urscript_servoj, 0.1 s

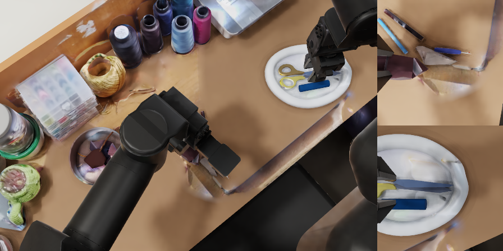R joints -69 -61 101 -121 107 -69 10, 262 -271 56, -1 0 -100, -88 47 1, 27. L joints -50 40 -81 -106 -41 -14 -80, 317 84 73, 0 0 -100, -15 99 0, 19. Camera 152 205 965, 21 -17 -96, -63 -78 0
servoj([-1.2024, -1.0686, 1.7564, -2.1076, 1.8659, -1.1982, 0.1758]) # right
rq_move(189) # right
servoj([-0.8691, 0.6963, -1.4203, -1.8461, -0.7077, -0.2512, -1.4008]) # left
rq_move(211) # left

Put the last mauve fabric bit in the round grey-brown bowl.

servoj([-1.2110, -1.0761, 1.7471, -2.1211, 1.8516, -1.2101, 0.1929]) # right
rq_move(191) # right
servoj([-0.8724, 0.7096, -1.4036, -1.8722, -0.6932, -0.2502, -1.4177]) # left
rq_move(255) # left
